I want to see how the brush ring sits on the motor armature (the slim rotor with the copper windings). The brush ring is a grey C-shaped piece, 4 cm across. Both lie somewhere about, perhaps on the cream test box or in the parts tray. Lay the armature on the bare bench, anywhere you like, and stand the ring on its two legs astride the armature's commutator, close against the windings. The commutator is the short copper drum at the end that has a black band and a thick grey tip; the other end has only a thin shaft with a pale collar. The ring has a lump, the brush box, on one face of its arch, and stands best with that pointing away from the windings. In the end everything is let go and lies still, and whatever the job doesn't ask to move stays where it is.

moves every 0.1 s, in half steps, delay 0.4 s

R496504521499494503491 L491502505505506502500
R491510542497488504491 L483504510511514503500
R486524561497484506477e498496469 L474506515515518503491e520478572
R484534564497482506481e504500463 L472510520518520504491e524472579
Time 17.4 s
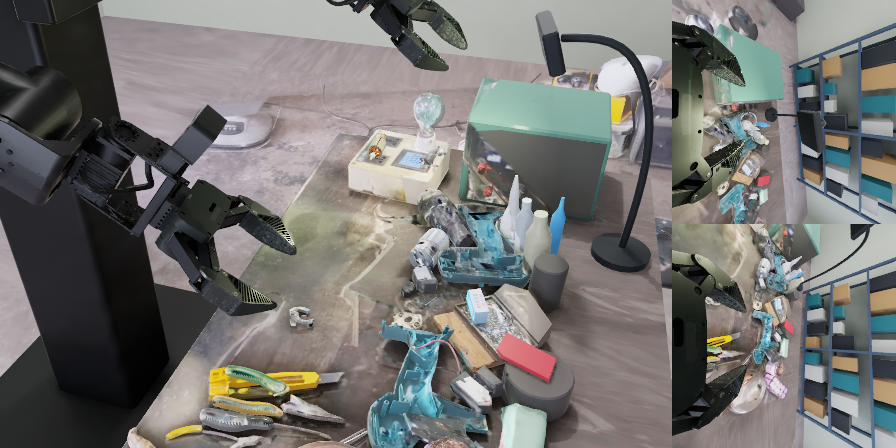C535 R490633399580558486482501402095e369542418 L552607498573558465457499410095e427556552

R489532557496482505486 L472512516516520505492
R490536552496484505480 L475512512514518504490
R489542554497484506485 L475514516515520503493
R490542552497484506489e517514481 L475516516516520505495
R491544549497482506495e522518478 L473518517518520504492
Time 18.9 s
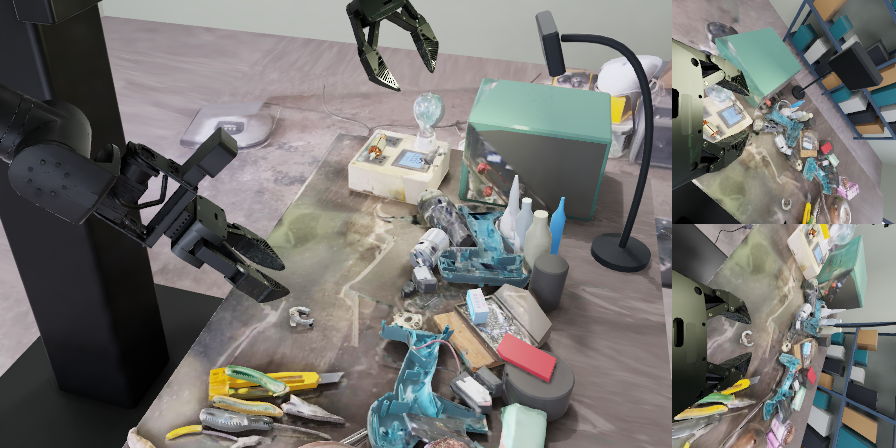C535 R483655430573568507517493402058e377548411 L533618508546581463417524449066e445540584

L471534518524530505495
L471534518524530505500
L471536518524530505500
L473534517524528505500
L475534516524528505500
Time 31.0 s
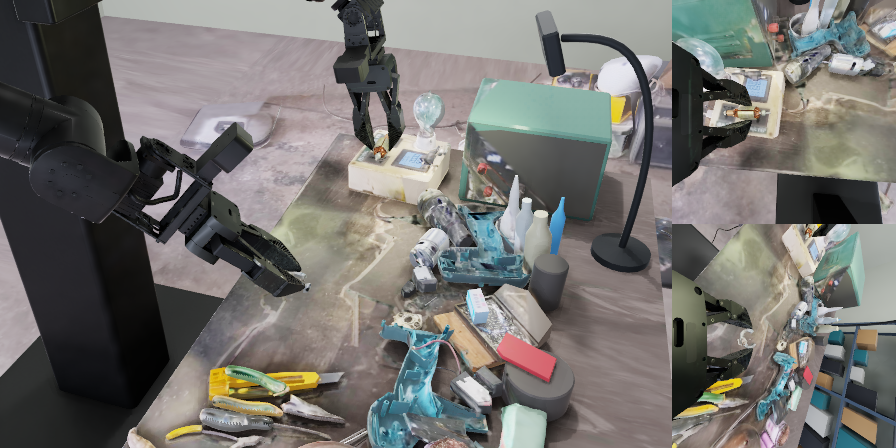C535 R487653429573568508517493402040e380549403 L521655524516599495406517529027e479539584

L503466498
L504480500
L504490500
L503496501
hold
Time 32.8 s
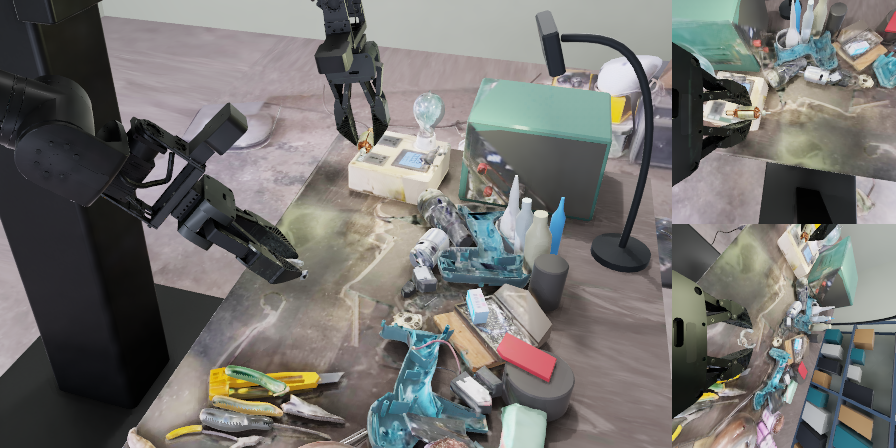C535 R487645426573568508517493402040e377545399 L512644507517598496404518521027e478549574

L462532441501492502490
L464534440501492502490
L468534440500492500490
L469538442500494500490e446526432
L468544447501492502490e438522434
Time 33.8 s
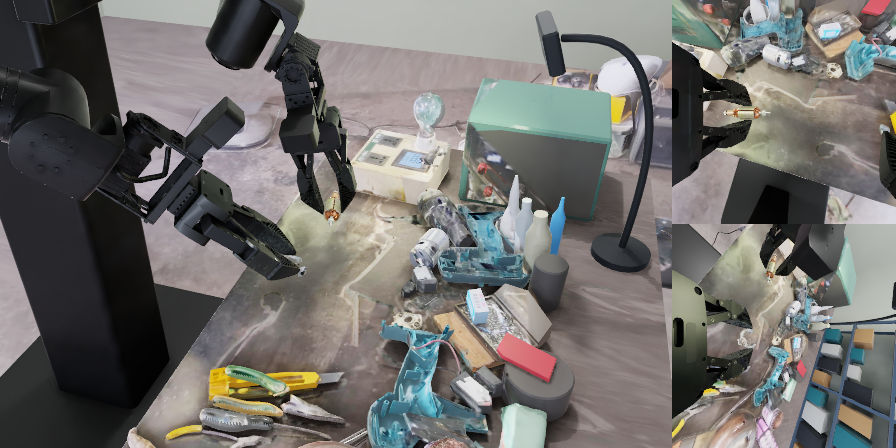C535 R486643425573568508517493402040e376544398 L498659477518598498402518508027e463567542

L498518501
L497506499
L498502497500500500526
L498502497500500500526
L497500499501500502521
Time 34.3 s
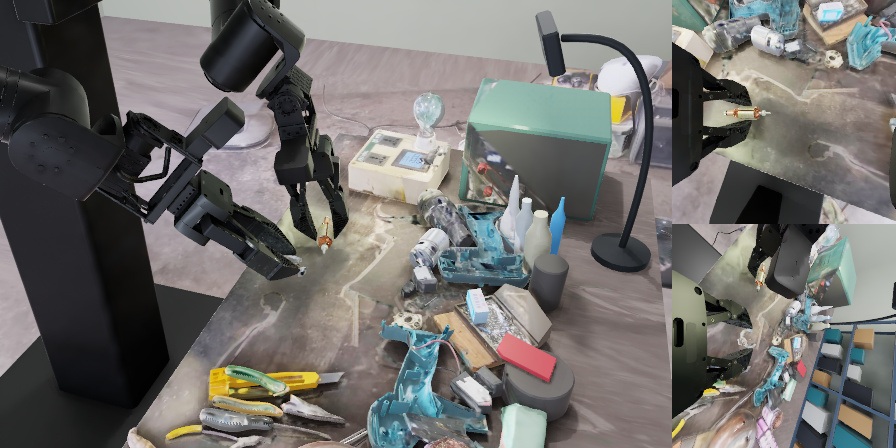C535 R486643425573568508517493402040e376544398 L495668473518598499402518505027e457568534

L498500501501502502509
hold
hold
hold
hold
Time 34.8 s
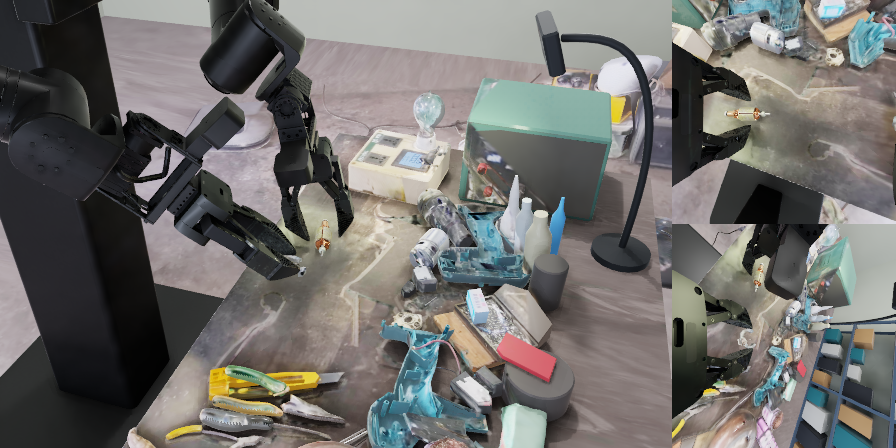C535 R486643425573568508517493402040e376544398 L495668473518598499402518505050e457568534

L499476498
L500450500
L506436510e508496530
L511434524e507494542
L503448530
L506460543
L514466554
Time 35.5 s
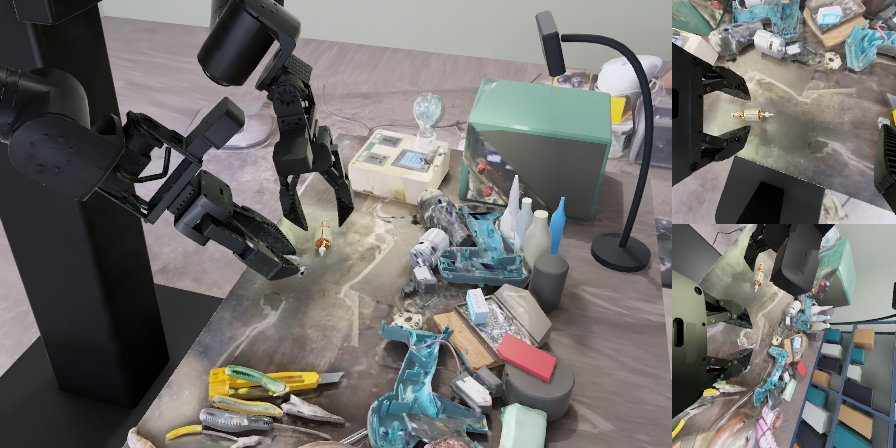C535 R486643425573568508517493402040e376544398 L495662474517598500402517506052e459567537

L519468565e482482565
L514470566e469480563
L508476571
L514474573
L513476564e477472557
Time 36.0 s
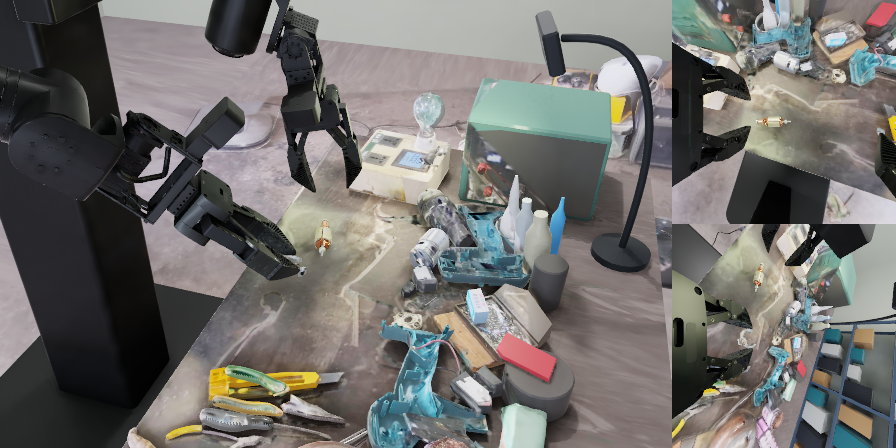C535 R486643425573568508517493402040e376544398 L499650484518598499402518507052e462565548

L512482553e468476545
L505490545
L506490538
L505490529
L503494517e482490513
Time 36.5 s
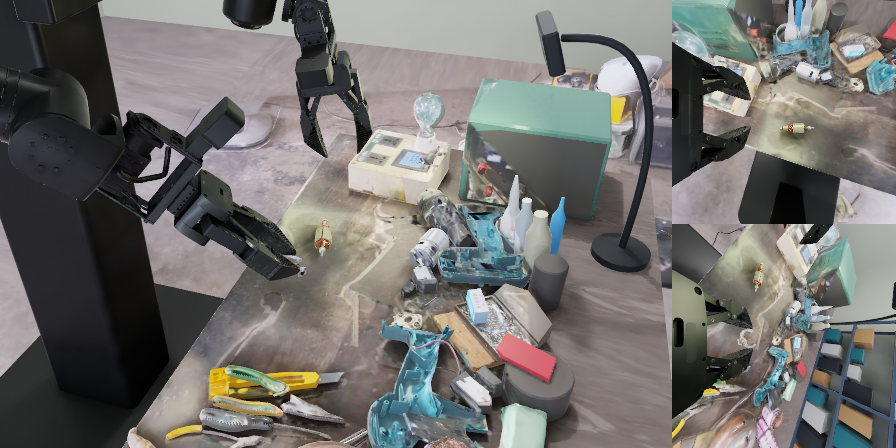C535 R486643425573568508517493402040e376544398 L503644500518598499402518507052e458559563

L501496513e477492508
L499498514
L500496516
L503494517
L503496514
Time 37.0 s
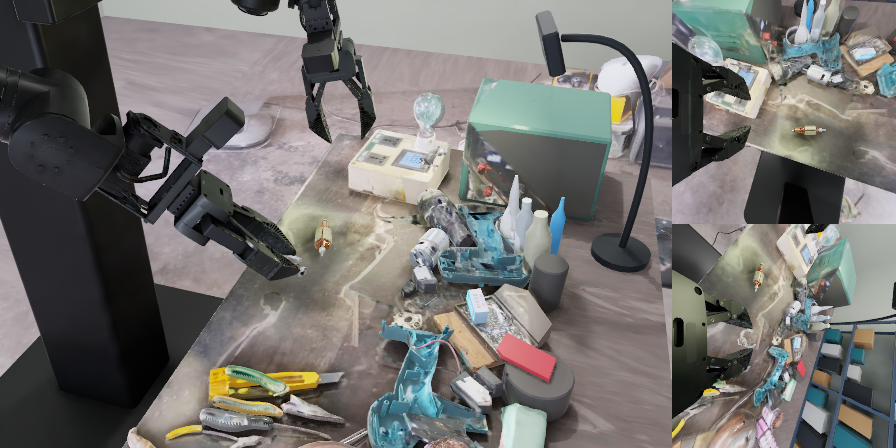C535 R486643425573568508517493402040e376544398 L504642507518598499402518507052e455556569

L503496514
L500496509
L500498504e488496502
Le488498500
hold
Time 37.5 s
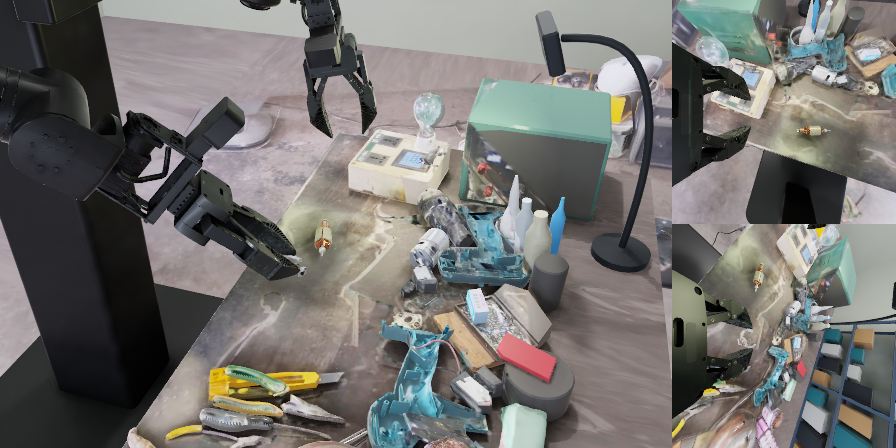C535 R486643425573568508517493402040e376544398 L505641511518598500402518506052e453554571

hold
hold
hold
hold
hold
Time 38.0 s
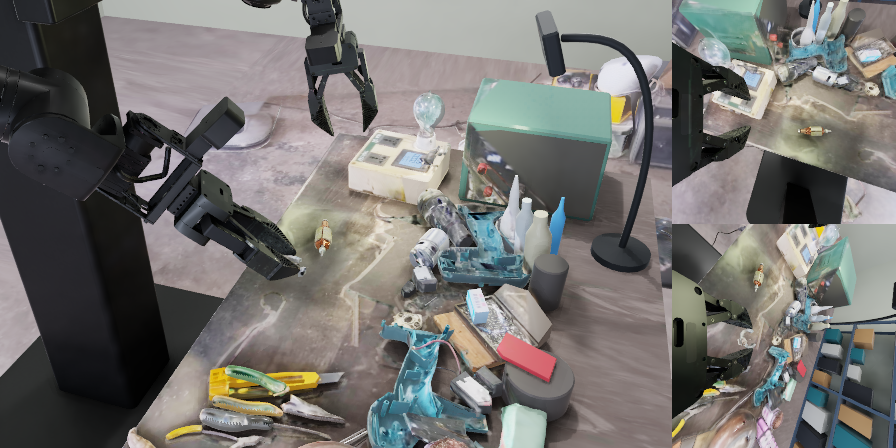C535 R486643425573568508517493402040e376544398 L505641511518598499402518506052e452553572

hold
R501500502e500500500
R505500504503502498490e503502501
R509500508508506498490e505504502
R513500511511508499490e507508501
R518498515513510499490e510510501
R522498515518512499490e513512502
R526496518521514500490e515514503
R529498518522518499490e517516502
R532496521525520500490e522518502
R532500523526520501490e524518502
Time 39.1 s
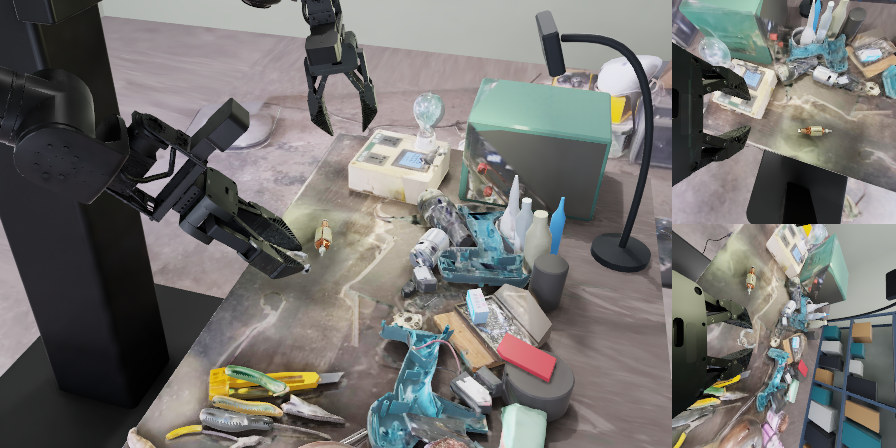C535 R488643428574567509510502401040e377545398 L505641512518598499402518506052e452553572

R537498521526522501490e524520502
R538500522530524504490e527520503
R540500521532524505490e529520502
R539500520532526505490e531520501
R536504519532528507490e533520502
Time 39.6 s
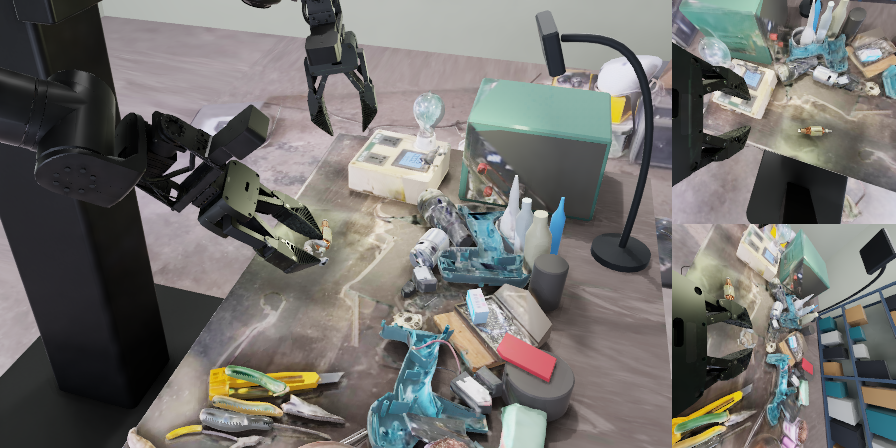C535 R495643432575566510492524403040e382549399 L505641512518598499402518506052e452553572

R533508523534526511490e536522503
R534510524535526513490e538522502
R535512522533528514490e539520501
R530516524534528515490e542520501
R525518527535526517490e542518501
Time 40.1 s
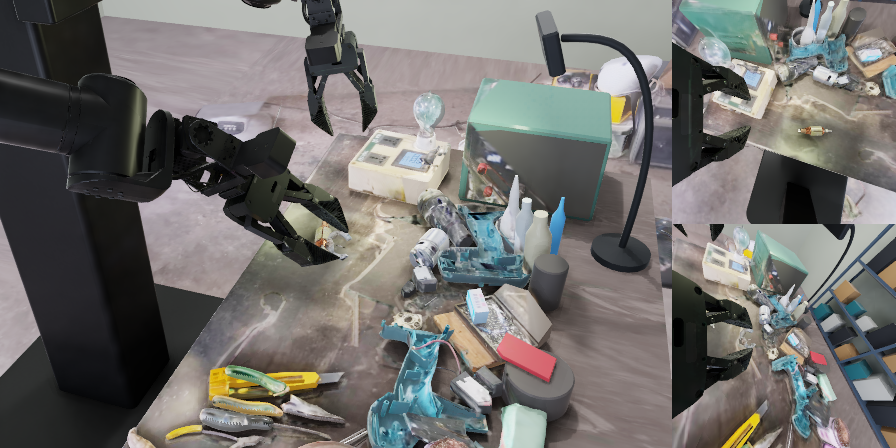C535 R502645438572568513467550420040e389553399 L505641512518598499402518506052e452553572

R521520529532524521490e542518501
R519520530532524523490e544516500
R517520534532524523490e544516500
R510522538532522523490e544514500
R506520543531520526490e544512500
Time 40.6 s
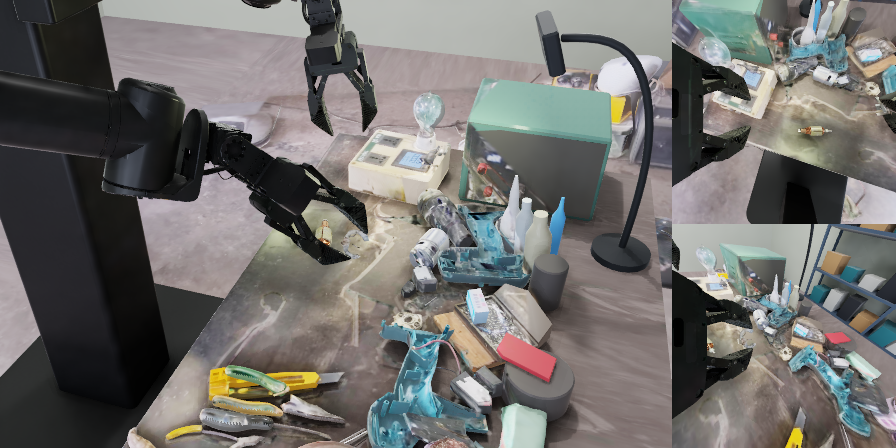C535 R507650444564574518441563450040e398558399 L505641512518598499402518506052e452553572

R501518543530518529490e544510500
R501514546529516527490e544510500
R495514544527514528490e541508500
R492512546526512529490e541506500
R492506546523512528490e541506500
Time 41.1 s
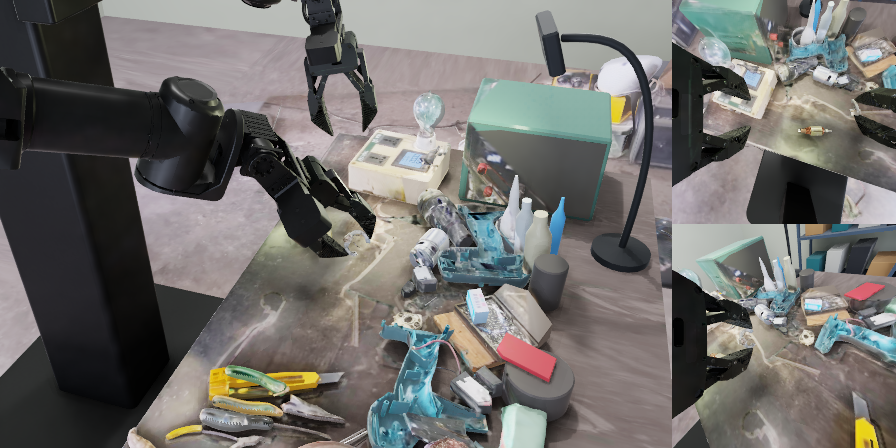C535 R507656454549582530418555484040e408561399 L505641512518598499402518506052e452553572

R489502545523510528490e539504501
R488500544522508527490e537504500
R488498539519508526490e537502500
R486494540516506525490e535502501
R487492537516504523490e532500500
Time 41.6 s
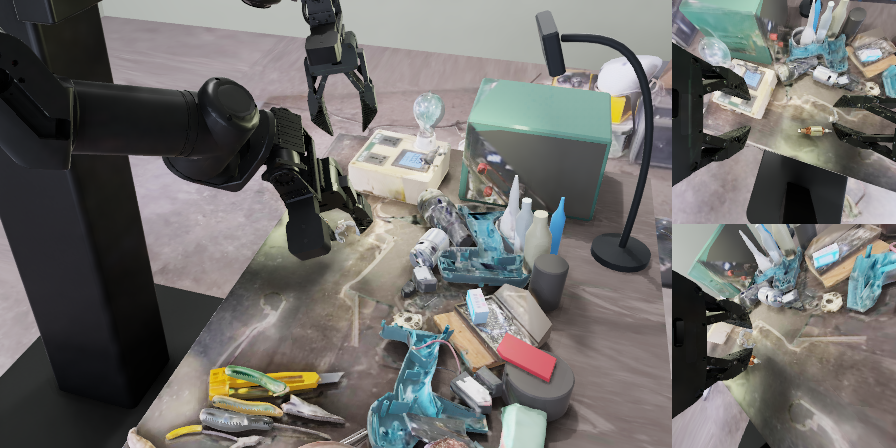C535 R503659466531584545405531506040e417563399 L505641512518598499402518506052e452553572

R489490534516504521490e528500500
R491490528513504518490e525500500
R490492524510502517490e522500502
R491490521510502513490e519500501
R496492514508502509490e513500499
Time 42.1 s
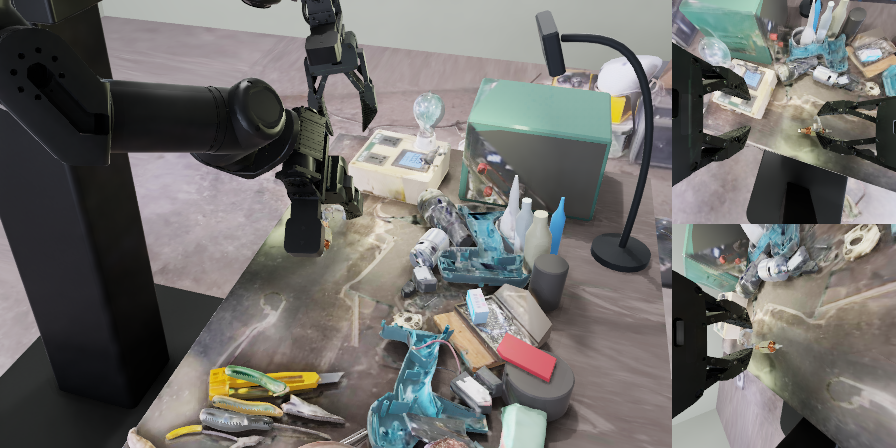C535 R498658477514580559401506516040e425563399 L505641512518598499402518506052e452553572

R496496509504500507490e512500500
R500500504e510500501
Re505500502
hold
hold
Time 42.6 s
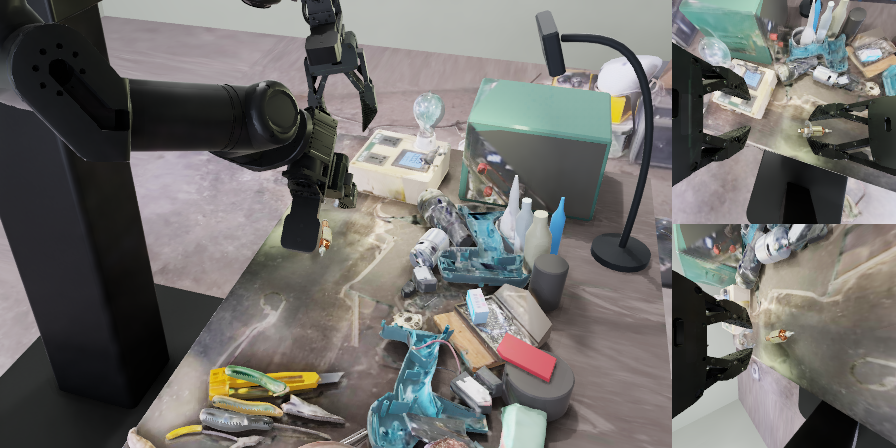C535 R495655482506575566402492518040e429563399 L505641512518598499402518506052e452553572

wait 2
R500506500501500502490
R497512499
R498512501e488506520
R498512501e484508525
R496512505
R495512503
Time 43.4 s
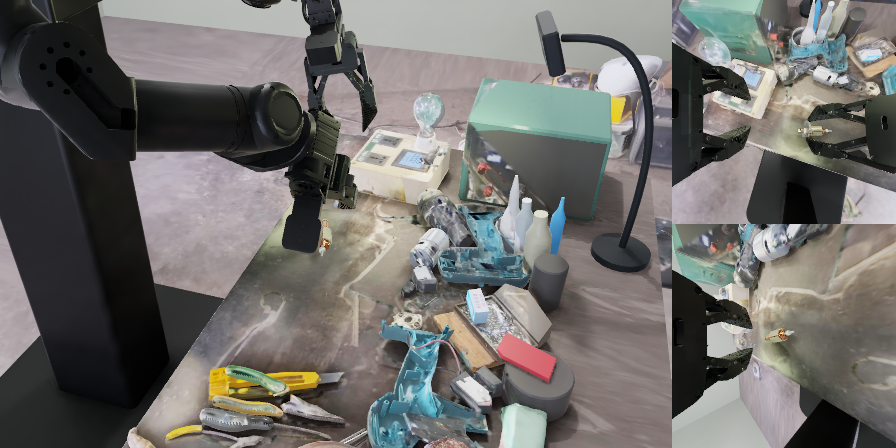C535 R495657483504575566402490518040e430563399 L505641512518598499402518506052e452553572

R498512501
R498514501503500501490
R497514499
R501512497e495504516
R503512501e495504519
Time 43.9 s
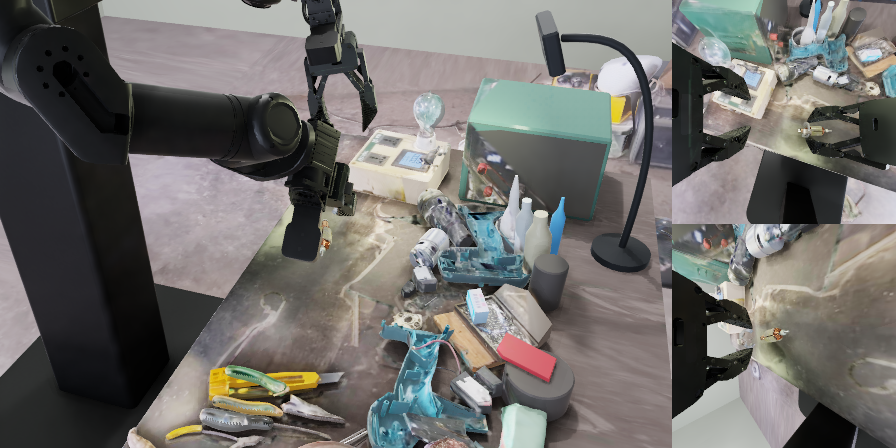C535 R494659483504575566402490518040e429564403 L505641512518598499402518506052e452553572

R497512504
R495514503
R498514501
R500512500
R500512500
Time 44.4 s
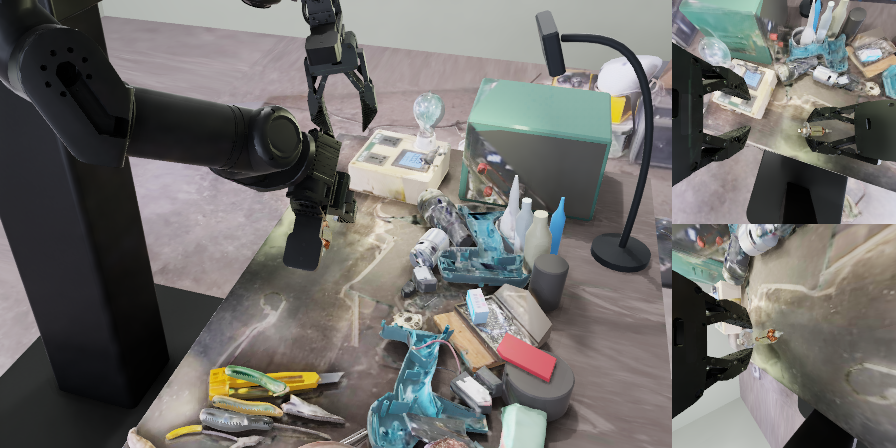C535 R495662483504574567402489517040e429565405 L505641512518598499402518506052e452553572

R500512500
R501512502
R501510502
R501508502
R501506502
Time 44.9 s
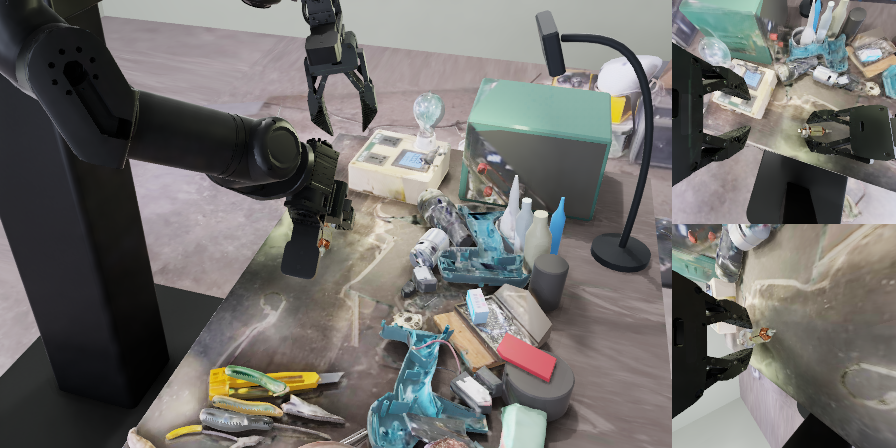C535 R494666483504574567402489518040e430565407 L505641512518598499402518506052e452553572

R501506502
R501506502
R501506502
R499508498
R500500500
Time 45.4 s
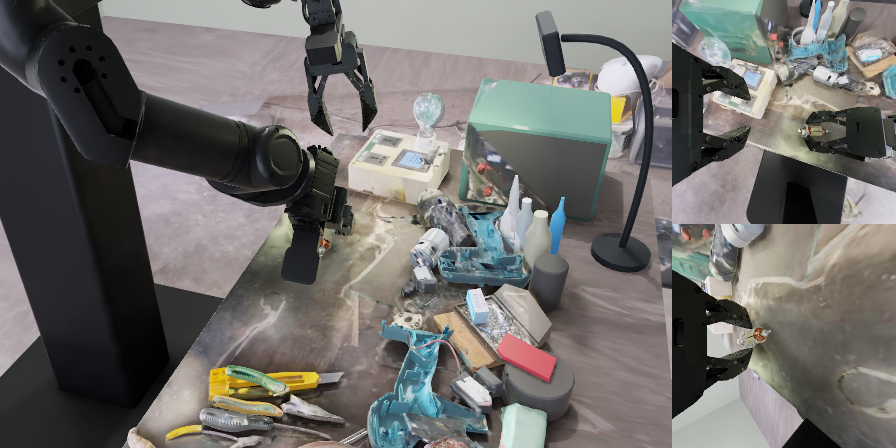C535 R494668483504574567402489518040e432565408 L505641512518598499402518506052e452553572

R500500500
hold
hold
hold
R495500498
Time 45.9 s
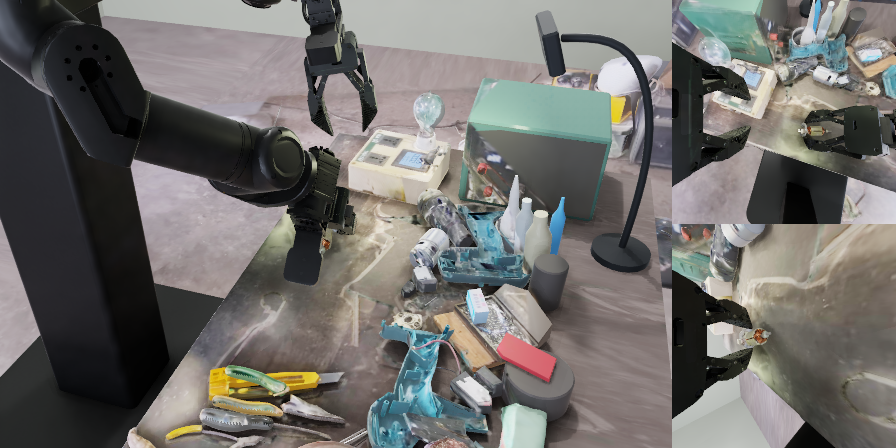C535 R495669483504574567402489518040e433565409 L505641512518598499402518506052e452553572

R492500498
R492502498502500499518
R495502498502500499518
R497502499500500500515
R499500498500500500507
hold
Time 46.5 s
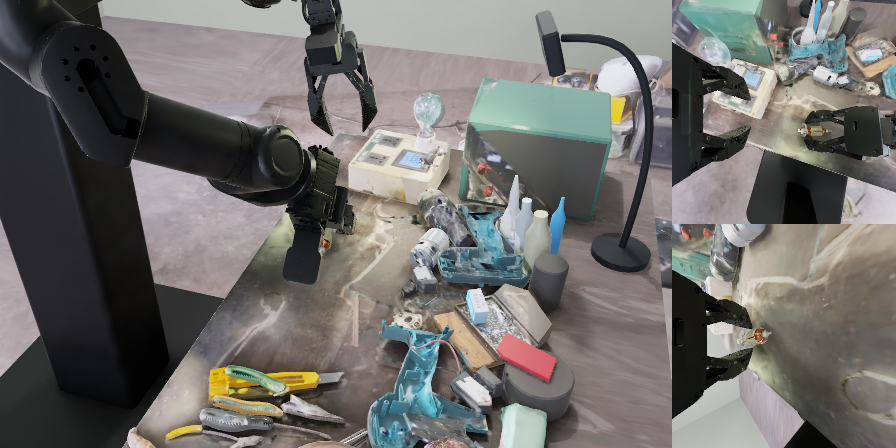C535 R494669483504574567402490517041e432565409 L505641512518598499402518506052e452553572

hold
hold
hold
R500480496
R499460489
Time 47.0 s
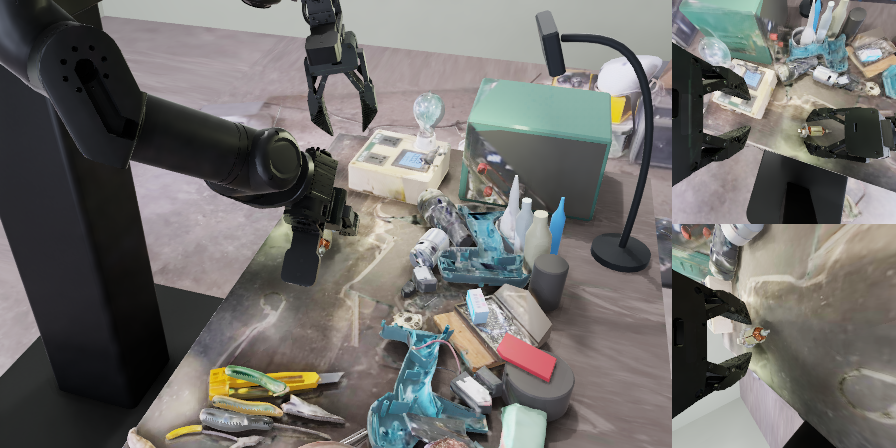C535 R494669483504574567402490517056e431565408 L505641512518598499402518506052e452553572

R499448487
R498446488
R498430492
R500416496
R502426499
R500444500
R499474498e485500502
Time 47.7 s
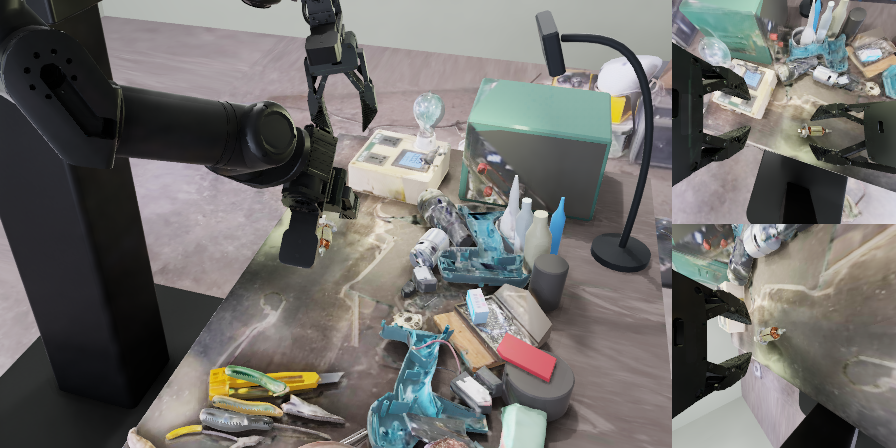C535 R493657481504574567402489517056e426564403 L505641512518598499402518506052e452553572

R499492498e491502508
hold
hold
hold
hold
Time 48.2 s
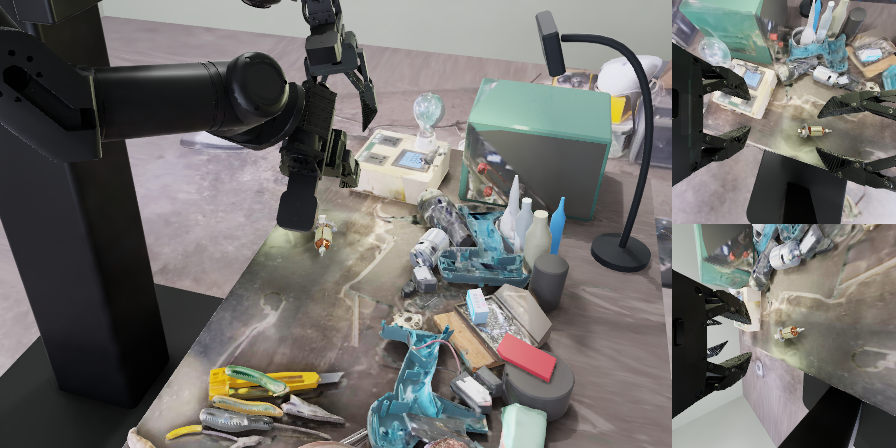C535 R494644480504574567402490517056e421563399 L505641512518598499402518506052e452553572

hold
hold
hold
hold
hold
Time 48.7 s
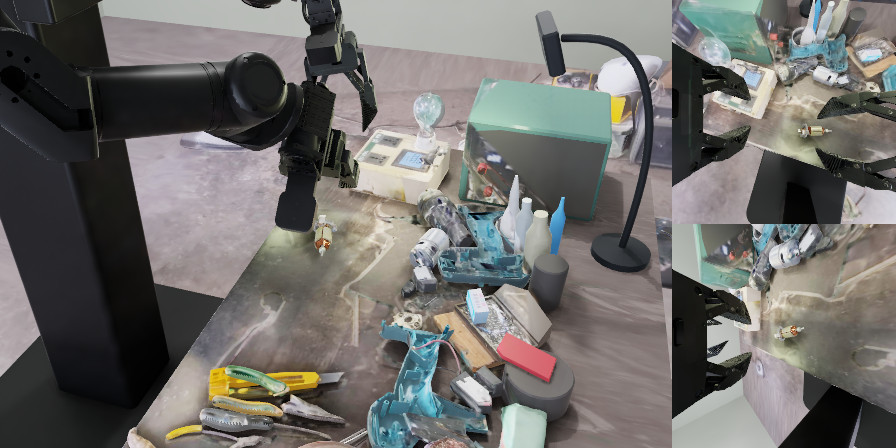C535 R493644481504574567402490517056e420563400 L505641512518598499402518506052e452553572

hold
hold
hold
hold
hold
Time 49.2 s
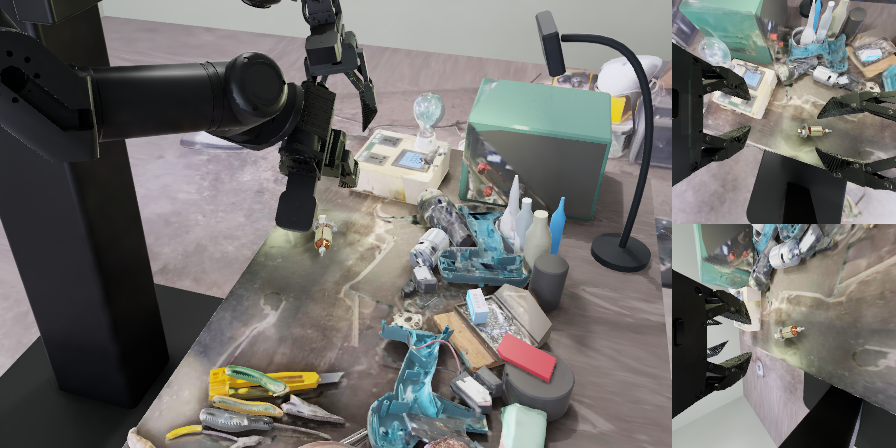C535 R493644481504574567402490517056e420563400 L505641512518598499402518506052e452553572

done
